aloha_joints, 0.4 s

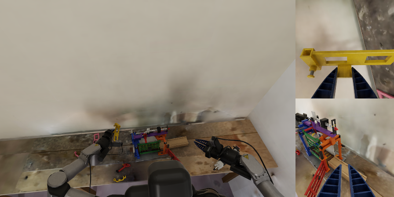R joints 66 -76 -58 -129 16 -36 4, 329 -280 270, 67 67 -32, 70 -71 0, 12. L joints -70 92 -87 -110 8 18 96, 536 291 133, 81 -26 -53, -47 26 -84, 26. Camera -65 41 1203, 65 -4 -76, -9 -100 -3
[-1.229, 1.598, -1.517, -1.918, 0.134, 0.308, 1.678, 0.25, 1.160, -1.326, -1.011, -2.249, 0.271, -0.633, 0.077, 0.12]

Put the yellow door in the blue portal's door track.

[-0.789, 1.382, -0.992, -1.647, -0.256, -0.025, 1.543, 0.00, 1.160, -1.326, -1.011, -2.249, 0.271, -0.633, 0.077, 0.11]
